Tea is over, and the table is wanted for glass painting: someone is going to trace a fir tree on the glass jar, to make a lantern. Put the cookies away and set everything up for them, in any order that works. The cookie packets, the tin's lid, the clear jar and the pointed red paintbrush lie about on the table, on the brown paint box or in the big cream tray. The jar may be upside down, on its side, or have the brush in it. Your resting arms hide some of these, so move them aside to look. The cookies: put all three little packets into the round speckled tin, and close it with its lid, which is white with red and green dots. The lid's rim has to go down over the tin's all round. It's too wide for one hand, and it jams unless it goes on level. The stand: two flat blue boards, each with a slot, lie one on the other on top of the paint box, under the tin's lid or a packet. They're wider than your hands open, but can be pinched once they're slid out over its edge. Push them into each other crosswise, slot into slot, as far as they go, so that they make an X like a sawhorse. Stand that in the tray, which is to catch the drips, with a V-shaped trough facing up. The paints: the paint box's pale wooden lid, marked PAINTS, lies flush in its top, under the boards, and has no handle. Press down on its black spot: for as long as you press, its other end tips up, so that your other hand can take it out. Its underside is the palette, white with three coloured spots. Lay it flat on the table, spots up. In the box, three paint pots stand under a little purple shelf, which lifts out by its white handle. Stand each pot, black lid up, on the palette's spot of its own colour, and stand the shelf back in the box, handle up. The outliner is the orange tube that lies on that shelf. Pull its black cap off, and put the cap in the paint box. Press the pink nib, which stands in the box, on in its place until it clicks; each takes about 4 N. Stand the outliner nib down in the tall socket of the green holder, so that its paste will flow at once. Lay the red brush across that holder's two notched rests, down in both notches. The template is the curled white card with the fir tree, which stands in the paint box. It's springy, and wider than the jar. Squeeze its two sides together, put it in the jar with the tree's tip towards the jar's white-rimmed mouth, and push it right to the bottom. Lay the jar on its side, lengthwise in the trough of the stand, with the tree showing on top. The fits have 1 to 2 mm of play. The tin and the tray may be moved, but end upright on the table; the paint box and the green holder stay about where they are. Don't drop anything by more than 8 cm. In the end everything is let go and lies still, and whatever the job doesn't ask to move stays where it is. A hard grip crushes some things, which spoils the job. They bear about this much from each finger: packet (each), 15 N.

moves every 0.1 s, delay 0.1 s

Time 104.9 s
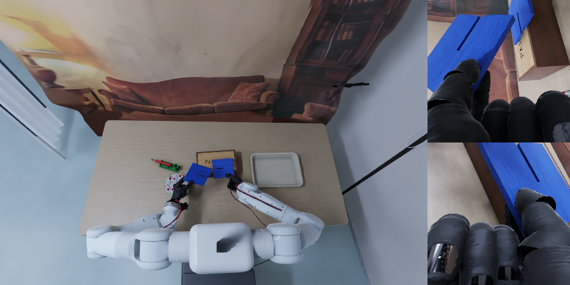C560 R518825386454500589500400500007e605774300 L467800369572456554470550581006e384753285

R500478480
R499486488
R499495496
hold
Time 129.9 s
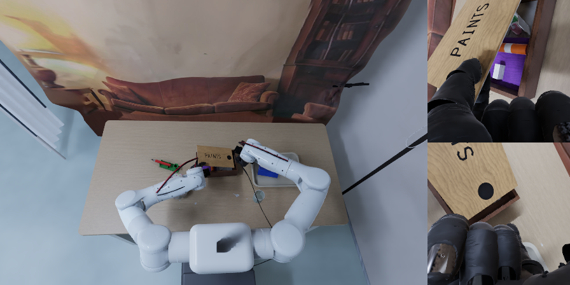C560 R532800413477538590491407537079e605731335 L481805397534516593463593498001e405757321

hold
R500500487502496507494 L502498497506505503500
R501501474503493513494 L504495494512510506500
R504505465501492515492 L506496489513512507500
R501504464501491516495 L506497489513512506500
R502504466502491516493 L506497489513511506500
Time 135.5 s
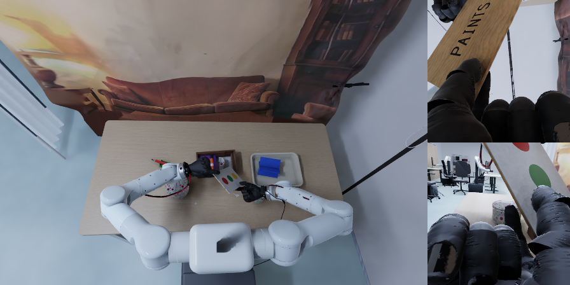C560 R530802362425463555563434541029e624742306 L503778367577545454563435542001e395739321

R498498504500499501472
R500499502
hold
hold
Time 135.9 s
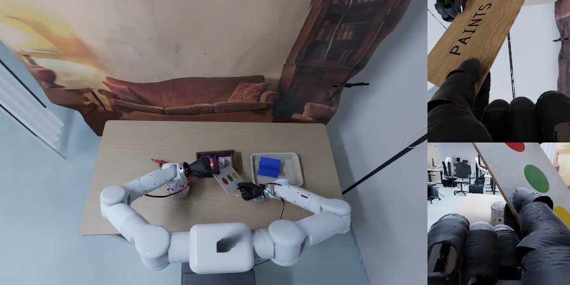C560 R529802363425463555563435542002e623743308 L503777367577545454563435542001e395739321

hold
hold
L500500500500500500525
L500500500500500500525
L500500500500500500515
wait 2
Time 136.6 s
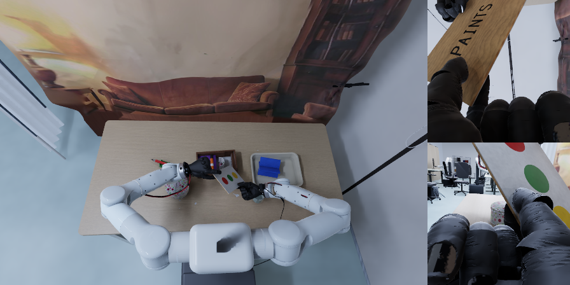C560 R529802363425463555563435542002e623743308 L503777367577545454563435542022e395739321

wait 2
L494499508
L489498514
L488497516
L494497510
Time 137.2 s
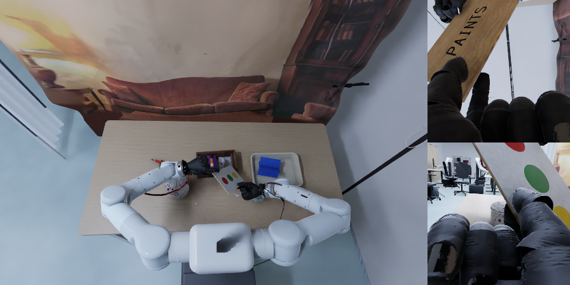C560 R529802363425463555563435542002e623743308 L499777371577544454563435542022e395739321

L495498508
L494498507
L494498508
L495497507
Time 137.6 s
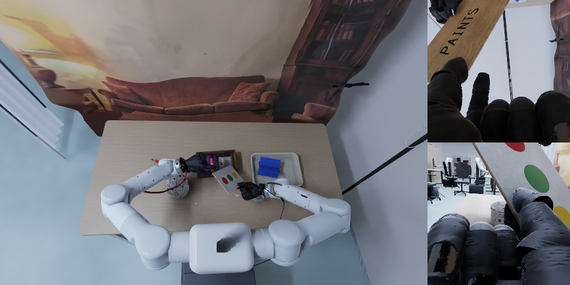C560 R529802363425463555563435542002e623743308 L497777373577545454563435542022e395739322

L495497506
L495498506
L496498506
L497498505
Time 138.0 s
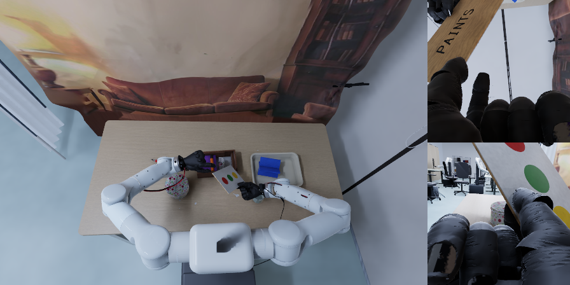C560 R529802363425463555563435542002e623743308 L495776376577545454563435542022e396739322

L499498502
hold
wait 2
L496502507500494505506
L492505514499488511506
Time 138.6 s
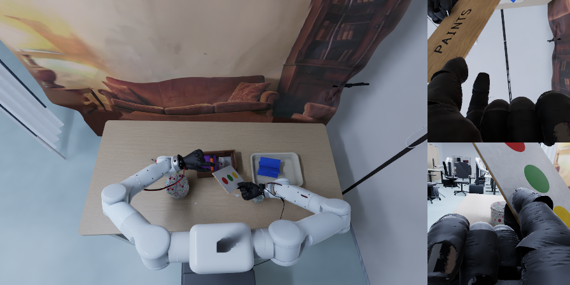C560 R529802363425463555563435542002e623742307 L495777377577547457564437544025e395737321

R490500495499504493500 L490505515498486513507
R480500490498508487500 L491504514498487513505
R482495488498508486500 L491504514498487513507
R489495492498508486500 L491504514498486513506
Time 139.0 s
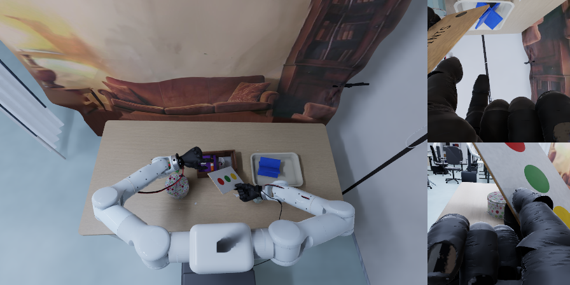C560 R524803361425476562555426538002e626739304 L491779384574561471564452560033e390733316

R493495496498508485500 L491505514498486513508
R492495495498508486500 L492505514499486513506
R492495495498508486500 L492504514499486512507
R492497494497508485500 L492504513498486512506
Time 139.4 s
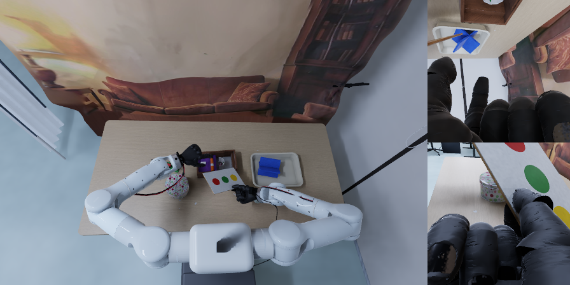C560 R522803360431495572542416534002e628735301 L487782391566574484557465574042e387729313

R491500495498508485500 L491504514498486513508
R491503495498508486500 L492504515498487513506
R490513493497508486500 L493504515498487513507e504501506
R490522493497508486500 L494504515499487513505e506502509
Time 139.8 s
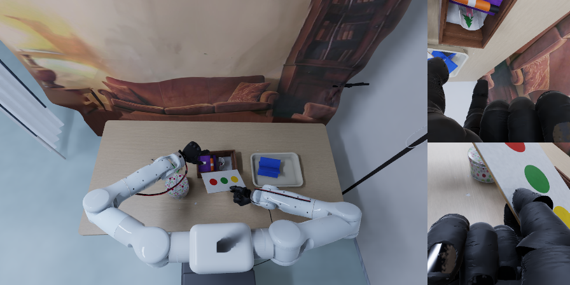C560 R520806359442512581526409532002e625737305 L482785398552585493546479586051e387727314

R490531492497507487500 L495503513499488510507
R491535492497506488500 L496503511499489509506
R494533494497505490500e482527515 L496502510499491508500
R495533494497505491500e482527512 L497503509499492509506
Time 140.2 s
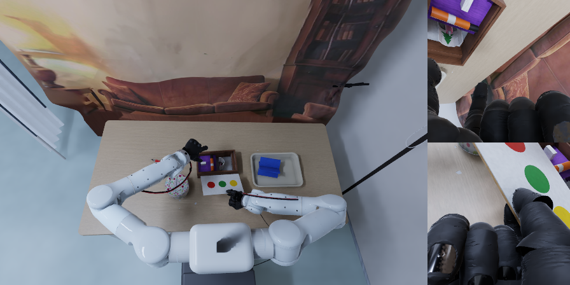C560 R516820357455524586511406532002e617747314 L479787403538592499532488594058e391726320

R496535495498506491500 L495505511498490510505
R496533495498505491500 L496504511499491508500
R497532495498503494500 L494504513499490510506
R498530497498502496500 L491506515498487512506
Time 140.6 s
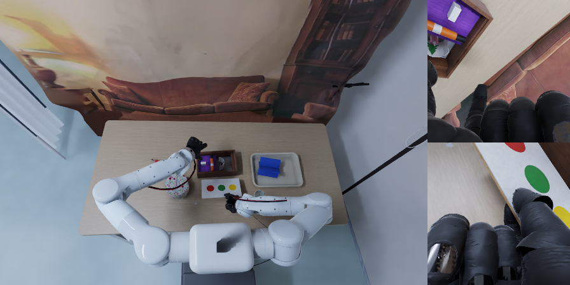C560 R515832356462529588504406533002e610755318 L477789408524597501518494598065e398724327

R501526497498502497500 L492505517498486513507
R501520498 L491506517498486513505
R502514498e498508494 L492506518499486513507
R502510497e500507494 L491506518499486514506
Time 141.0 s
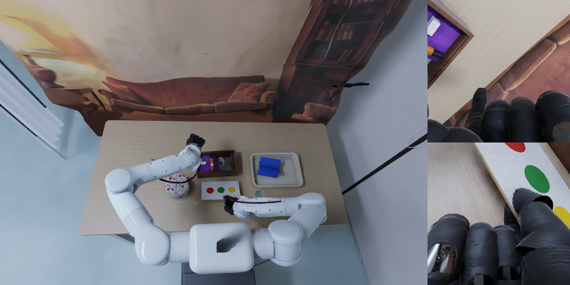C560 R515838356464531588503406534002e608759319 L473792414507600501500499600072e407722335

R501504496498500500516 L495504511499492508500
R499499496497500500516 L498500505500497502500e505504503
R499496496496500500524 L497500501e499506499
R499496495496500500518
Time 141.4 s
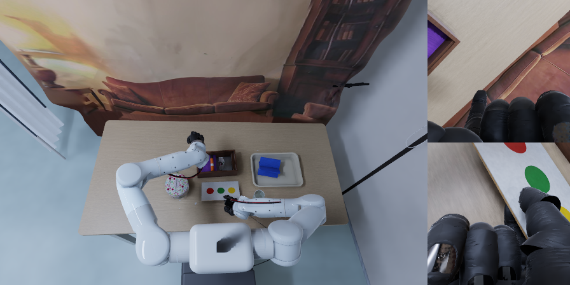C560 R514838355464534587503407538025e608759319 L472792416500600501493499600074e413721339

R498494496496500500523
R496492496495500499517
R494491498495500500523
R493491498496500500518
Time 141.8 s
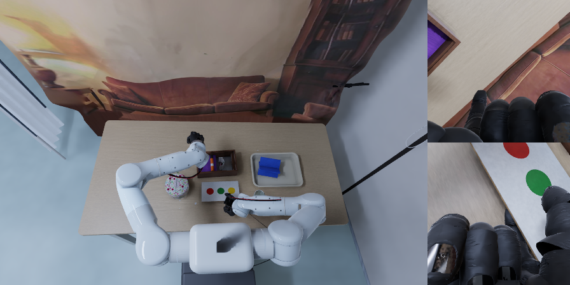C560 R513836354464540584503410543053e607759320 L472792416500600500493500600074e413721339

R492488497495500500530
R489486497495500500524
R490488497496500500510
R495494496497500500500
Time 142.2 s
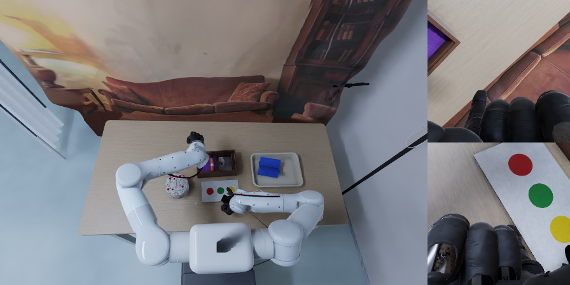C560 R509831353464545582502413549084e605758322 L472792416500600500493500600074e413722339

R498497495
R500500492
R501501490
R502502489
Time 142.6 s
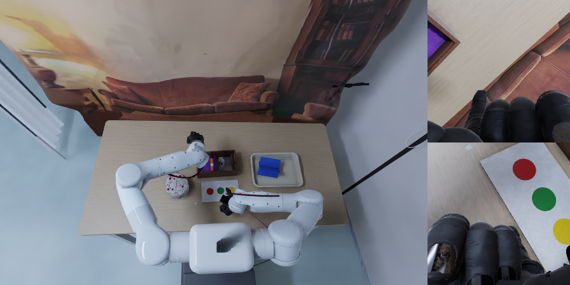C560 R508830351464545582503413549084e605758322 L472792416500600500493500600074e413722339

R502502489
R502502489e500497502
R502502491e500496504
R501501496
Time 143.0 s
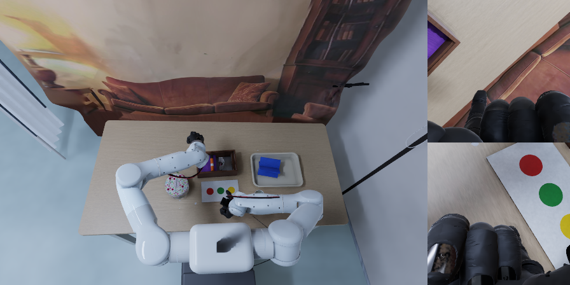C560 R509830348464545581503413550084e605758322 L472792416500600500493500600075e413722339

R501501498 Le499505499
R501501498 Le499505499
R501501498
R501501498
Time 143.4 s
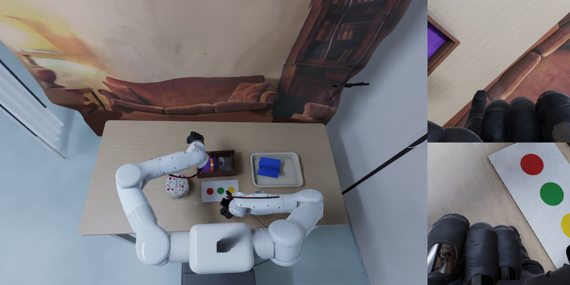C560 R509830348464545581503413550084e605757323 L472793416500600500493500600075e413723339

hold
hold
hold
hold
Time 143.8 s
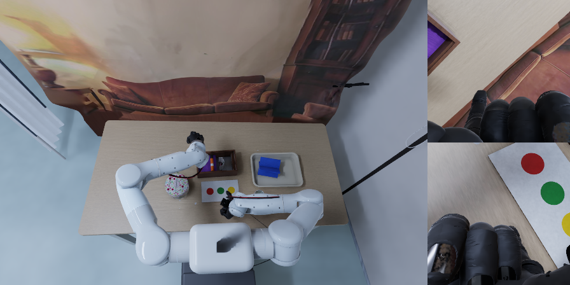C560 R509831348464546581503413550084e606757323 L472792416500600501493499600075e414723339

hold
R502490497500499499500 L511511498
R503480494 L522521495
R502477495502499500500 L526524492
R512482499505495500500 L525523494
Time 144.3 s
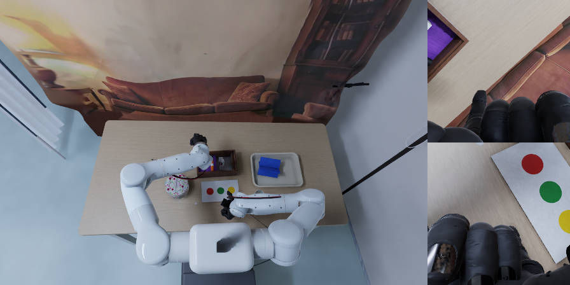C560 R510825346464546581501413549084e608754322 L479798415500600500493500600075e418727341

R522488502507491499500 L526524495
R524491503507492498500 L526524494e521522505
R523492503508491497500 L525524494e521524503
R524493503509489497500 L527525493
